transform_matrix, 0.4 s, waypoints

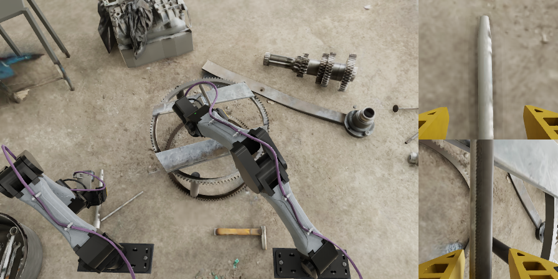R 471 -10 282, 56 -38 -74, 35 -70 62, 32. L 252 482 70, 52 3 -86, 10 -99 3, 58. Camera -40 -7 1205, 42 3 -90, 3 -100 -2
right matrix: 0.747 0.351 0.564 0.471 0.610 -0.698 -0.375 -0.010 0.262 0.625 -0.735 0.282; gripper: 0.032
left matrix: 0.850 0.102 0.517 0.252 0.100 -0.995 0.031 0.482 0.517 0.025 -0.855 0.070; gripper: 0.058

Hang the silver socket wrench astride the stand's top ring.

right matrix: 0.745 0.345 0.570 0.472 0.609 -0.702 -0.371 -0.009 0.272 0.623 -0.733 0.299; gripper: 0.062
left matrix: 0.853 0.104 0.511 0.277 0.098 -0.994 0.039 0.488 0.512 0.017 -0.859 0.036; gripper: 0.057
